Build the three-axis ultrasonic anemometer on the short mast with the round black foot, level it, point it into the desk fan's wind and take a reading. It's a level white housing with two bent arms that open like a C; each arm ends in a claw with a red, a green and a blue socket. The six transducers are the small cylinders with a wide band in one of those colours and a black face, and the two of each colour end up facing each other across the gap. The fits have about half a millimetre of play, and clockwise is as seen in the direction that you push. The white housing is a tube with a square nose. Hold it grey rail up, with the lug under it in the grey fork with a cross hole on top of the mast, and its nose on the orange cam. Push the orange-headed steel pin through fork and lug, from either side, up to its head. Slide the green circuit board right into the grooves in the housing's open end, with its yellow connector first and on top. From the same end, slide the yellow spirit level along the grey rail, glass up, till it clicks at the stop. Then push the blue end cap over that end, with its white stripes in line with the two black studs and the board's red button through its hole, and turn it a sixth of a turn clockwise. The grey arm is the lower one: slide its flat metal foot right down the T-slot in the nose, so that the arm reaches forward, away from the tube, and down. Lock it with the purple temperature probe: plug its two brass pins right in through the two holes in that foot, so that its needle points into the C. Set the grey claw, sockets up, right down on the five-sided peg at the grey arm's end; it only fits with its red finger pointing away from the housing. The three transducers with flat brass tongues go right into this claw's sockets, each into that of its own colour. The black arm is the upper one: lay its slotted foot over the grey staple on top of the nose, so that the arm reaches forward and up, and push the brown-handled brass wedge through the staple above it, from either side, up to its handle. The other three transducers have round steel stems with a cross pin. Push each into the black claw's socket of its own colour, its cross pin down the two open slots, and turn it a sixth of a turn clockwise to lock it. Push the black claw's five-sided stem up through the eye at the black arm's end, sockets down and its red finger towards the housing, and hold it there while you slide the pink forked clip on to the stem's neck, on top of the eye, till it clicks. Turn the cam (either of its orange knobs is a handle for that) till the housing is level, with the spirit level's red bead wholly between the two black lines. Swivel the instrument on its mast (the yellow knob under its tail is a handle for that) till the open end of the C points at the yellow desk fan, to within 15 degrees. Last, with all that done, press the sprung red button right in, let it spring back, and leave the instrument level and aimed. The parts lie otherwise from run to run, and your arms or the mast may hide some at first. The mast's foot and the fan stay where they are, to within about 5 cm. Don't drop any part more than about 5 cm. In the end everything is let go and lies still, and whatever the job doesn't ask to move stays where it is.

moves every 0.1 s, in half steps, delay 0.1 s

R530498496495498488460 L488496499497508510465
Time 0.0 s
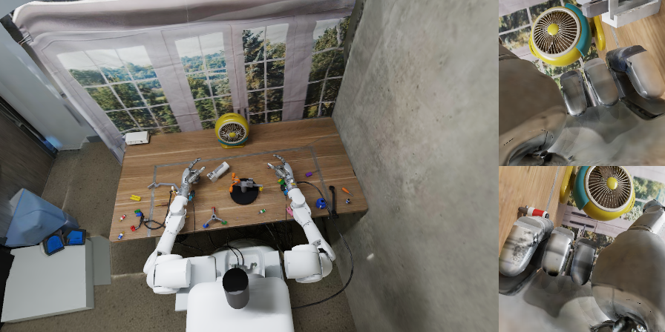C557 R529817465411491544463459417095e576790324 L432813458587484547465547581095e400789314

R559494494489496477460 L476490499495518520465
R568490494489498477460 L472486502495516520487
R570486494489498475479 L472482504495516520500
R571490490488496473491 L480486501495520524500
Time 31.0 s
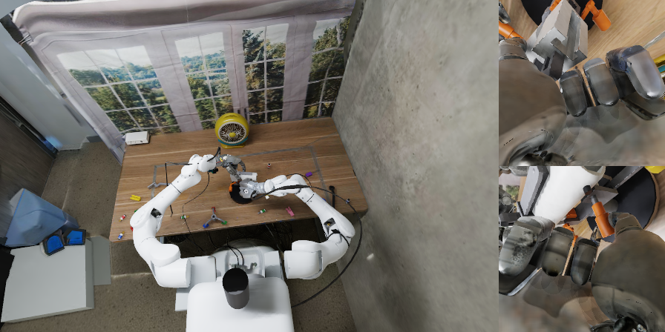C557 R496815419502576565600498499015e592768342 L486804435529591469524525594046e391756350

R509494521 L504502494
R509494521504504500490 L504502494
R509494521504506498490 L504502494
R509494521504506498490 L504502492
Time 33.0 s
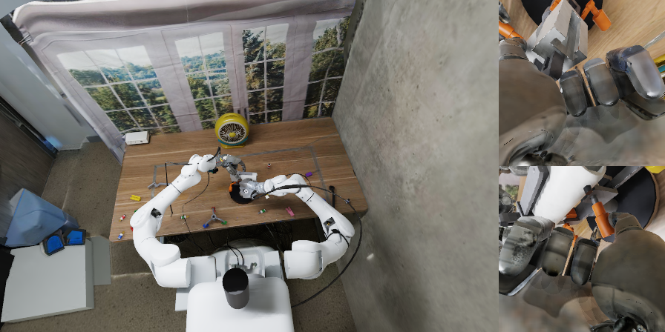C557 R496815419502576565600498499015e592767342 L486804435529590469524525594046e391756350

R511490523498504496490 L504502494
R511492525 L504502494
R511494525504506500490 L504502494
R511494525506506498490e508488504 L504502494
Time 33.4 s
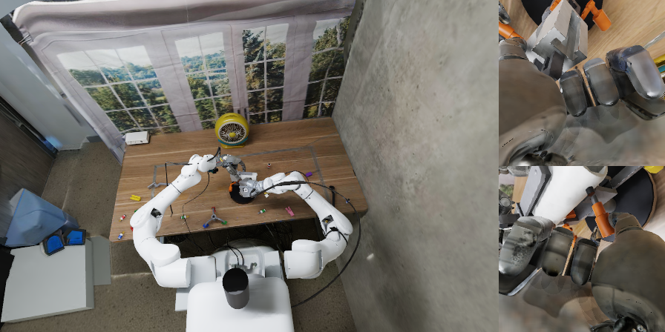C557 R496815419503578562600496499015e590767345 L486804435529590469524525594046e391756350

R509494525506506498490e508486506 L504502494
R508492527504506498490 L504502494
R508490527504506500490 L504502494
R510490529506506500490 L504502494
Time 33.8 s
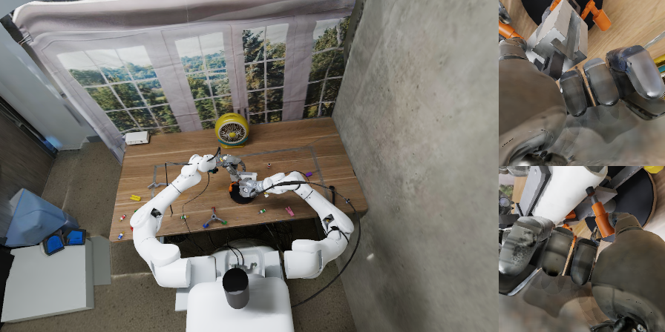C557 R496815419504578562600496499015e591765345 L486804435529590469524525594046e391756350

R510490529506506500490 L504502494
R512492529506506498490 L504502494
R512492531506506498490 L504502494
R510494531506506498490 L504502494
R510492533506506498490 L504502492
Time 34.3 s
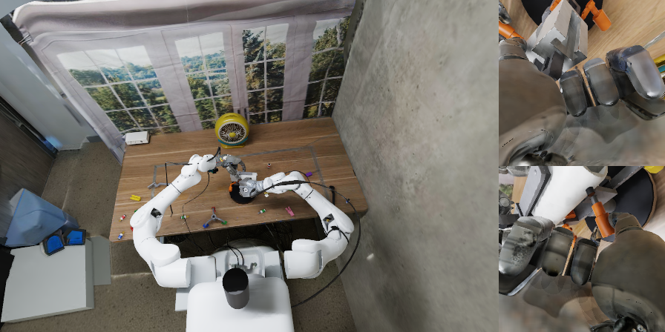C557 R496815419503578562600496499015e591765345 L486804435529591469524525594046e391756350

R510492535506506500490 L504502492
R512490535506506500490 L504502492
R514490533506506498490e504486508 L507502490
R514490535506508498490e506486508 L507504490
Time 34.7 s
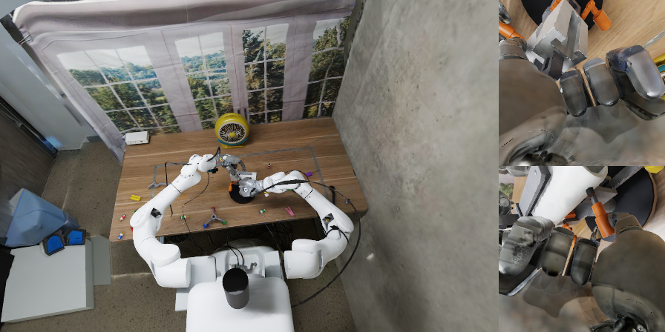C557 R496815420503579562600497500015e591765346 L486804435529591469523524594046e391756350

R516490535506508498490 L507504490
R516490537506508498490 L507502490
R514490539506508498490 L507502490
R514490537508508498490 L507504490
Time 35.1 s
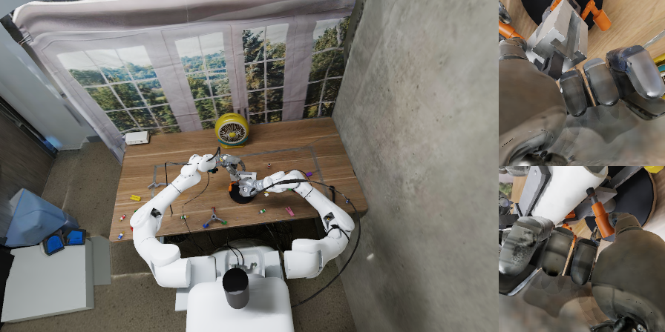C557 R496815420503579561600496500015e591764347 L486804435529591469523524594046e391756350

R516490537508508498490 L507504490
R516490535508508498490 L507504488
R514490535508508498490 L507504488
R514490535508508498490 L507504488
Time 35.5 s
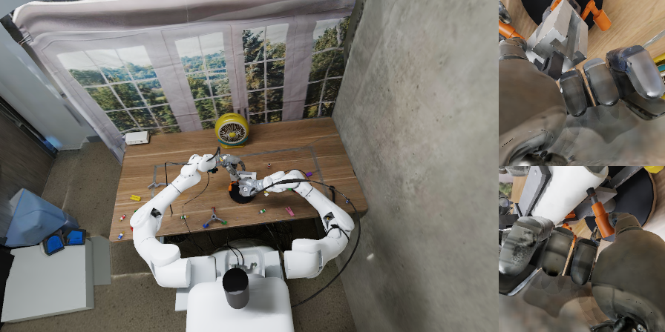C557 R495815420503579561600496500015e591763347 L486804435529591469523524594046e391756350

R516490535508508498490 L507504488
R516490535508508498490 L507504488
R514490535508508498490 L507504488
R512488529500506498490 L507504488
R509486523494504498490 L507504488
R513488525 L507504488
R513490525 L507504488
R513494525 L507504488
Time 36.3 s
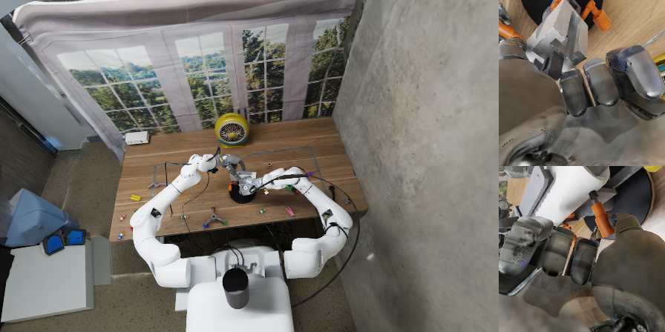C557 R495815420503581558600496501015e590762349 L486804435529591469523524594046e391756350

R510496527504504498490e508484506 L507504488
R508494527504504498490e507482508 L507502488
R508492529506506498490 L509502489
R510490529506506500490 L509504489
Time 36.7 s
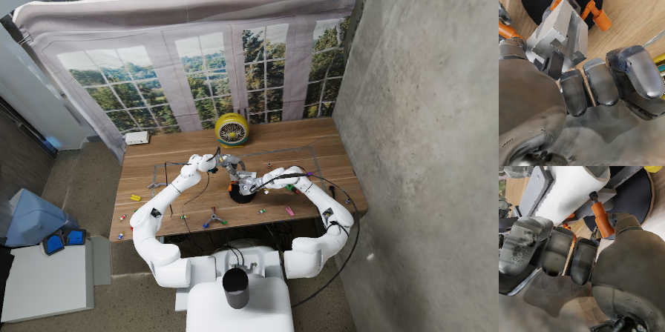C557 R496815420503582558600496502015e590761350 L486804435529591469523524594046e391756350

R510488529506506500490 L507504488
R512490529506506500490 L507502488
R514492531506506498490 L509502489
R512492533506506498490 L509504489
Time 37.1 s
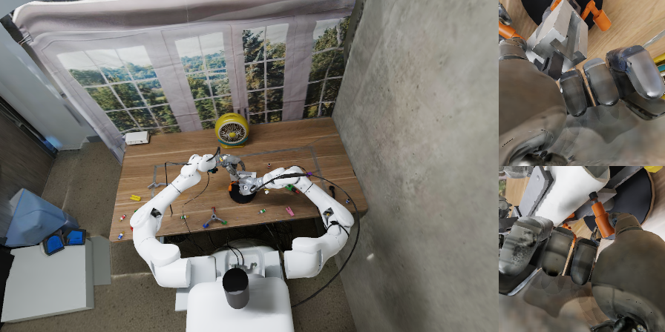C557 R496815420502582558600496502015e591760350 L486804435529591469523524594046e391756350

R510494533506506498490 L507504488
R510494535506508498490 L507502488
R510492537506508498490 L509502489
R512490537506508498490e504486508 L509504489
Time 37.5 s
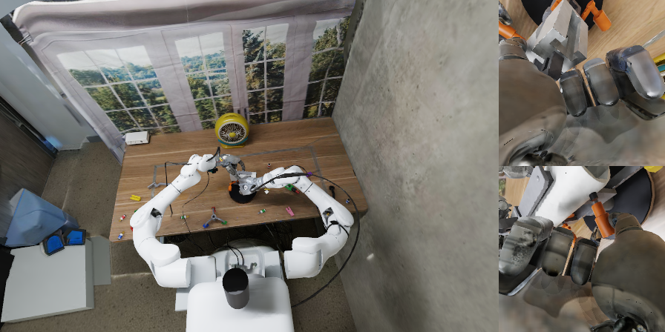C557 R495815421502582557600496502015e591760351 L486804435529591470523524594046e391756350

R514488537506506498490e506484506 L509504489
R516490537508506498490 L509504487
R518490539508508498490 L509504487
R516490539508508498490 L509504487
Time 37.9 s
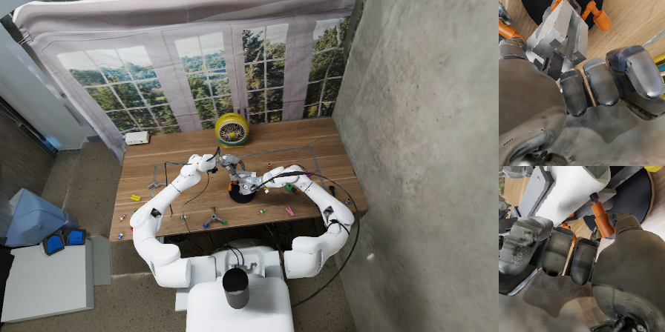C557 R495815421502582557600496503015e591759351 L486804435529591470523524594046e391756350

R514490539508508498490 L509504487
R514490539508508498490 L509504487
R514492539508508498490 L509504487
R514492539508508498490 L509504487
R516490539508508498490 L509504487
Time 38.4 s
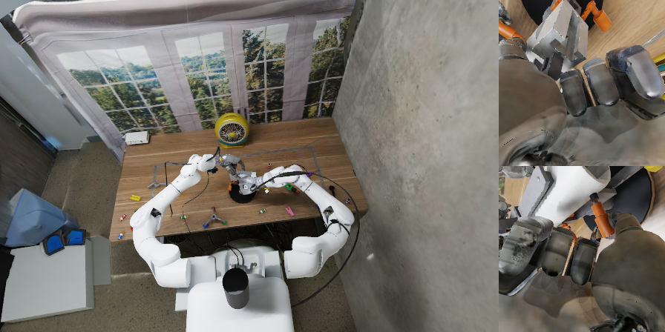C557 R495815421501583556600496503015e591759351 L486804435529591470523524594046e391756350

R516490539508508498490 L509504487
R516490539508508498490 L509504487
R516492539508510498490 L511504487
R516492539508510496490 L511504487
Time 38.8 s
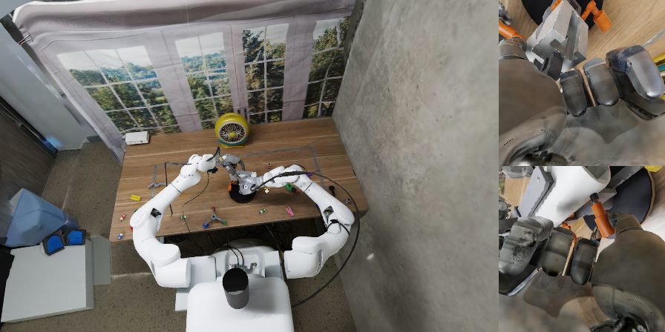C557 R495815421501583556600497503015e591759352 L485803435529591470523524594046e391756350

R512490531504508496490 L509504487
R509488525498506496490 L509504487
R509488523498504496490 L511504487
R511490525 L511504487
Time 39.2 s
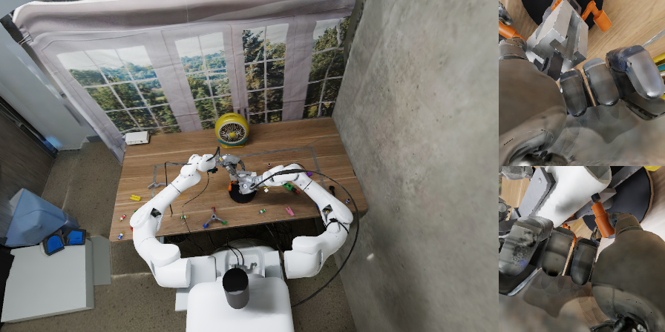C557 R495815421502584554600495503015e590758353 L485803435529591470523524594046e391756350

R513492525504506498490 L509504487
R510494527504506498490 L509504487
R510496527504506498490e506484504 L511504487
R508494529506506498490e506482506 L511504487
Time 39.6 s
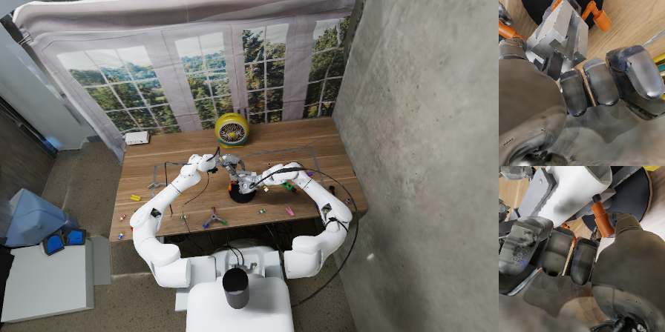C557 R495815421503585553600495503015e589758354 L485804435529591470523524594046e391756350

R506492528506506498490 L509504487
R508490529506504498490 L509504487
R510488531506506500490 L511504487
R512490531506506500490 L511504487
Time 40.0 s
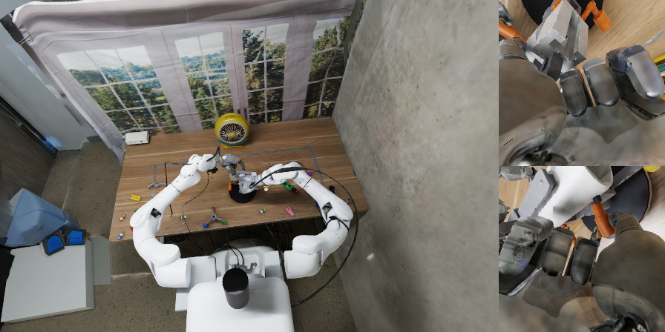C557 R495815421503585553600494503015e590756355 L486804435529591470523524594046e391756350

R512492529506506500490 L509504487
R512494531506506500490 L509504487
R510494531506506498490 L511504487
R508494533506506498490 L511504487
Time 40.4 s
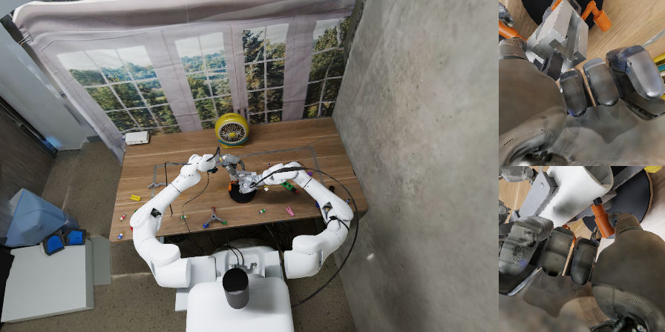C557 R495815422502585553600495503015e590755355 L486804435529591470523524594046e391756350

R508492535506506498490 L509504487
R510490535506506498490e502486508 L509504487
R510488535506508498490e504484506 L511504487
R512490535506508498490 L511504487
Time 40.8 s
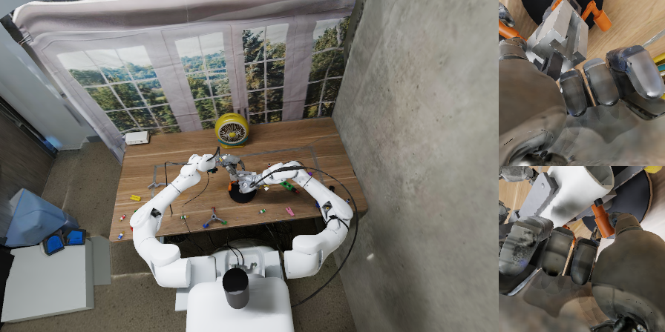C557 R495815422503585553600495504015e589755355 L485804436529591470523524594046e391756350

R512492535508508498490 L511504487
R510492535508506500490 L511504487
R510492535508506500490 L511504487
R512492535506508498490 L511504487
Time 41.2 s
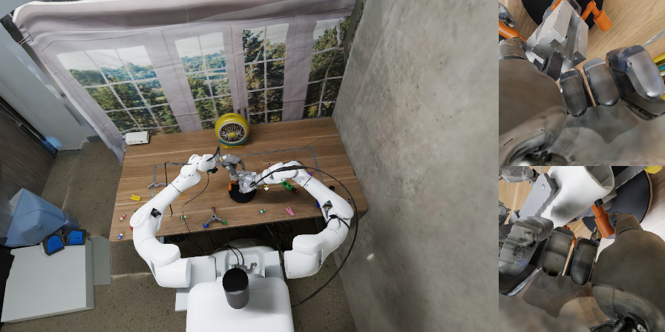C557 R495815422502585553600495504015e590754356 L485804436529591470523524594046e391756350

R512492535506508498490 L509504487
R512492533508508498490 L511504487
R512492533508508498490 L511504487
R510492533508508498490 L511504487
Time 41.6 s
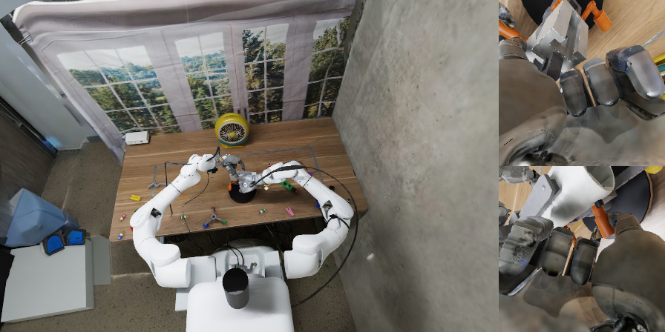C557 R495815422502585553600495504015e590754356 L485804436529591470523524594046e391756350

R510492533506506498490 L511504487
R510492533506506498490 L511504487
R512492533508508498490 L509504487
R512492531508508498490 L509504487
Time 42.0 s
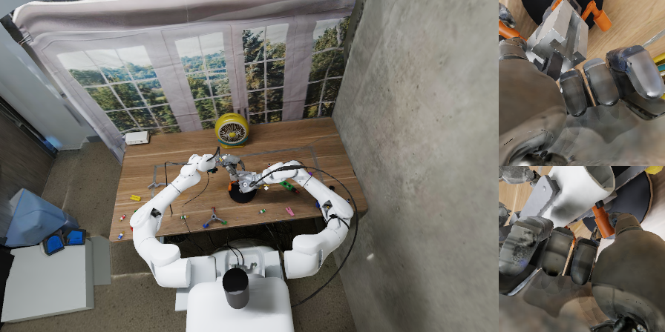C557 R495815422503585553600495504015e590754356 L485804436529591470523524594046e391756350

R510492531506506500490 L511504487
R510492531506506500490 L511504487
R512492531506506498490 L511504487
R510492531506506498490 L509504487
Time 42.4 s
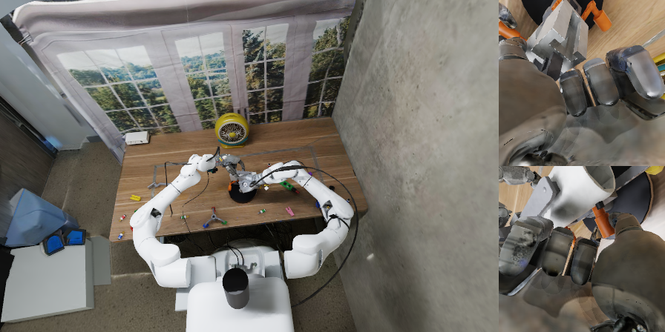C557 R495815423502585553600495504015e590754356 L485804436529591470523524594046e391756350

R510492531506506498490 L509504487
R510492529506506498490 L511504487
R510492529508506498490 L511504487
R510492529508506498490 L511504487
R510492529506506498490 L509504487
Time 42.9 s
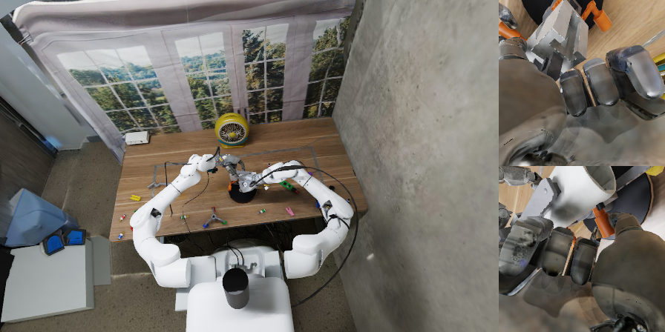C557 R495815423502585553600495504015e590754356 L485804436529591470523524594046e391756350

R510492529506506498490 L509504487
R510492529506508498490 L511504487
R509490523506506498490 L511504487
R507490518504504498490 L511504487
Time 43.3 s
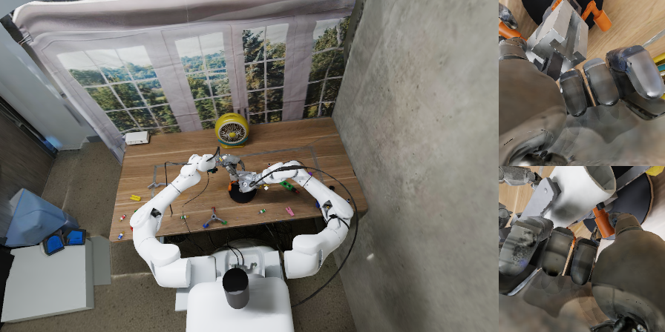C557 R495815423503585553600494503015e590754356 L485804436529591470523524594046e391756350

R509492519504504498490 L511504487
R513494521504504498490 L509504487
R511496523504504498490 L509504487
R509498523504504498490 L511504487
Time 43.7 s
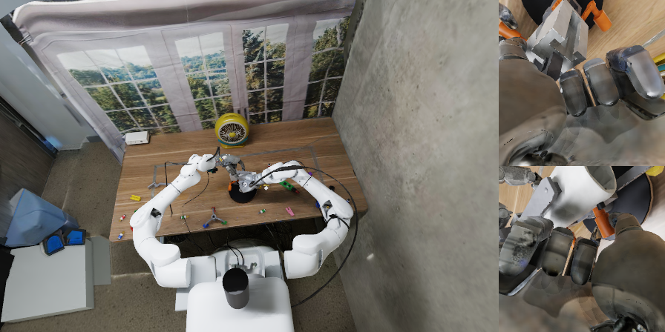C557 R495815423503585553600494503015e589754356 L485804435529591470523524594046e391756350

R507496524504504498490 L511504487
R507494524506506498490 L509504487
R508492527506506498490 L509504487
R508490527506506500490 L511504487
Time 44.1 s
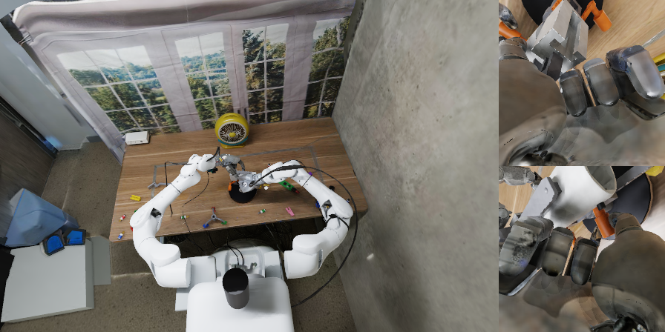C557 R495815423503585553600494504015e589754356 L485804435529591470523524594046e391756350

R510492527504506500490 L511504487
R510494527504506500490e504488502 L509504487
R508494527506506498490 L509504487
R508492527506506498490 L511504487
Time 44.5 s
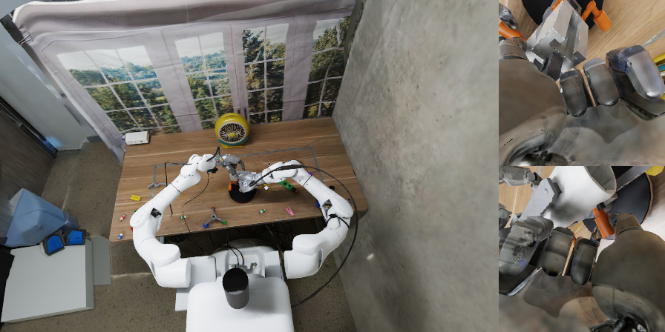C557 R495815423503585552600494504015e589753356 L485804435529591470523524594046e391756350

R508494527506506498490 L511504487
R508494527506506500490 L511504487
R508494527506506500490 L509504487
R508494527506506498490 L509504487
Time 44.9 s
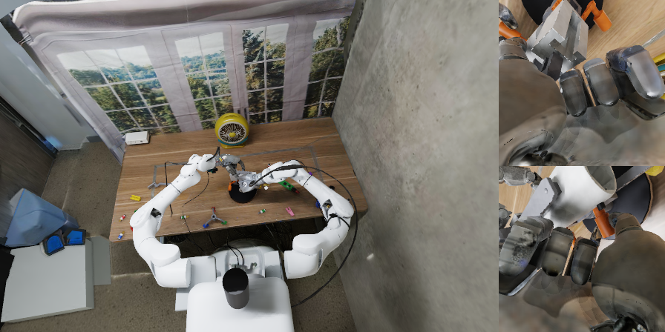C557 R495815423503585552600494503015e590753357 L485804435529591470523524594046e391756350

R508494527506504498490 L511504487
R510494527506506498490 L511504487
R510494527506506498514 L509504487498504500514
R510494527506506498511 L509504487498504500511
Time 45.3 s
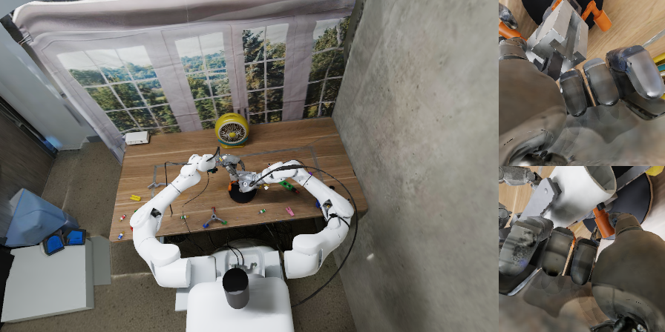C557 R495815423503585552600494504015e590753357 L485804435529591470523524594046e391756350

R508494527506506498509 L511504487498504500511
R507494518 L511502487
R507494518 L511502487
R507494518 L511502487
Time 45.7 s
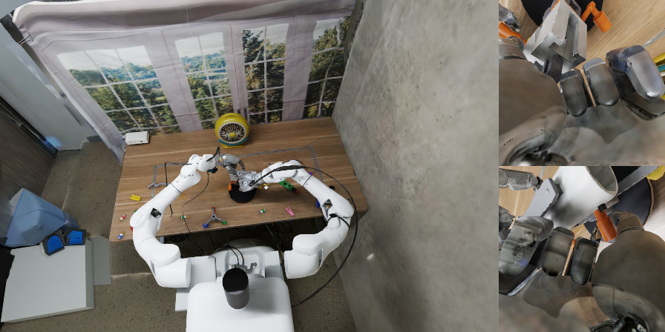C557 R496815424504584553600494503021e590752357 L485804435529591470523524594052e391756350

R507494518 L511502487
R507482510 L511502487
R506470502 L511502487
R502454494 L511504489
R503446486 L509506489
R518464493499514510507 L504492492
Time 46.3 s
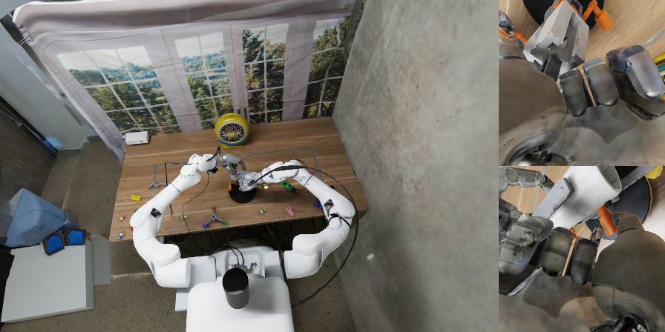C557 R496810422505584554600493501021e592751355 L486803435529591470524524594052e391756350

R536484500497526520507 L502480496
R552502503495534522500 L498462500
R552508497493532522500 L493446510
R548508497491532521500 L508430502508510498500
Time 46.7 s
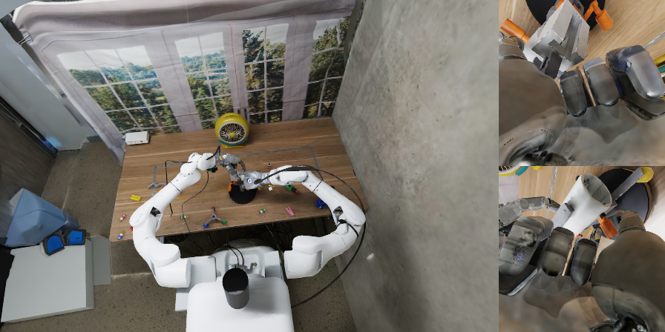C557 R501806422503586551599506484027e600750347 L486800434528590467525527593052e391755351

R550508499491532519500 L518426495516520499500
R534506500495520512500 L514450497512516501500
R536506500495520512500 L518462493514514501500
R538502500495526520500 L531464482518518501500
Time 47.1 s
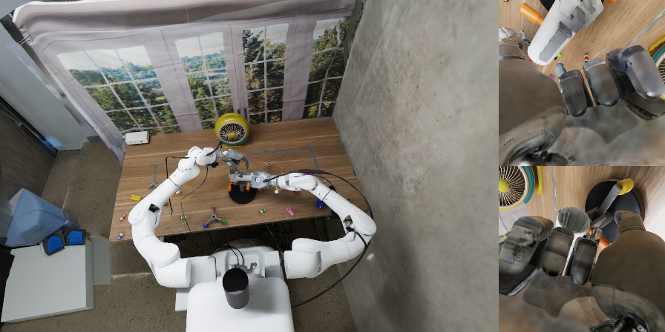C557 R509808421501589546593517466027e607748336 L489789431525592470536520591052e391751353

R550506503493532522500 L544466471524522501500
R552514499491534519500e524484441 L548472469526520504500
R550514501493532520500e519486447 L552474461528518506500
R546514499493530520500 L555472459528514506500
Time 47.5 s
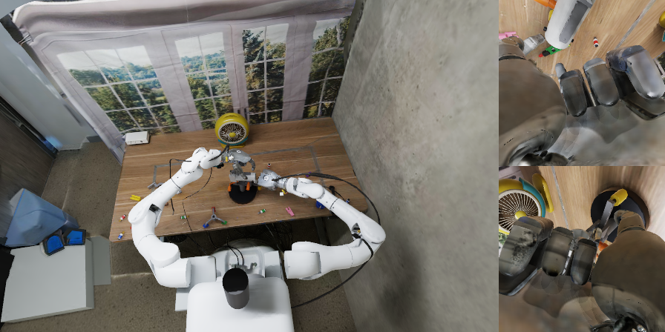C557 R517808422496591542580528447027e611744327 L498783425519596481549508587052e391751353

R532512496493520512500 L538478474518508501500
R534512498495520512500 L514490493508502498500
R538506502495526518500 L498498508
R550514503493532520500e504496460 L495500510
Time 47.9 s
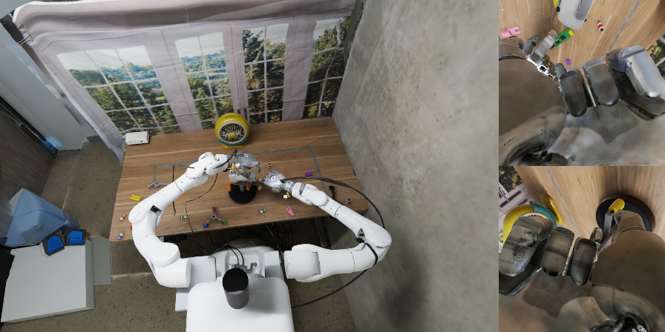C557 R523810423491592539566535433027e613740320 L504780419517598489554500584052e391751353

R546518501491532521500 L497498510
R546522499491532521500 L497498512
R546522499491530521500 L497498510
R546520501491530521500e499536454 L498498508
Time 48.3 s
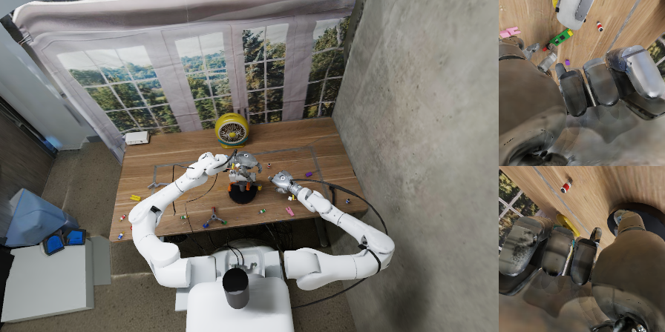C557 R532812424485592537543539419027e614740313 L504780419517598490554499584052e391751353

R548520503491532519500e495562444 L498498506
R548518507493534524500 L498500504
R548514509493534524500
R546516509493534524500e481566447
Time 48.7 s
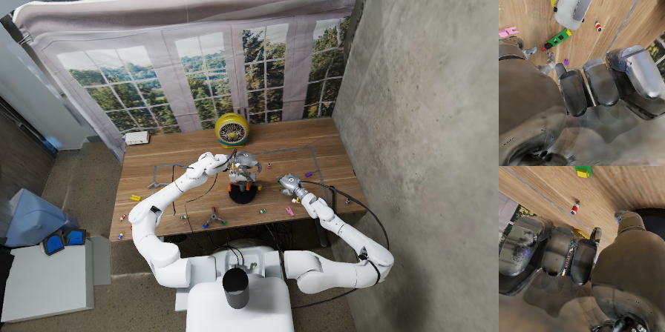C557 R540816424479591535519539410027e613749304 L504780420517598490553499585052e391751353

R545514511493532524500e477568449
R543516511492534526500
R547514513493534524500
R545518511493534524500
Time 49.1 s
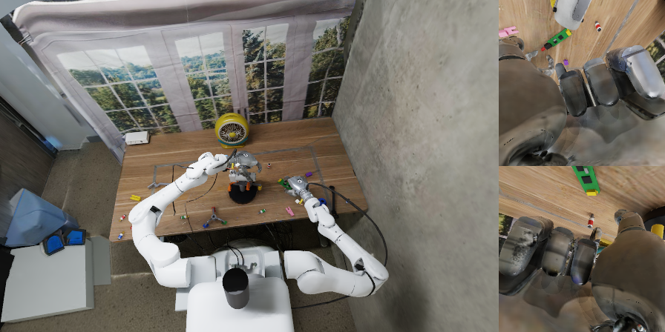C557 R549820426472589535492534406027e610760296 L504780420517598490553499585052e391751353

R543518511493532522500
R543520511493532522500
R539522510493532524500
R539526510493534524500
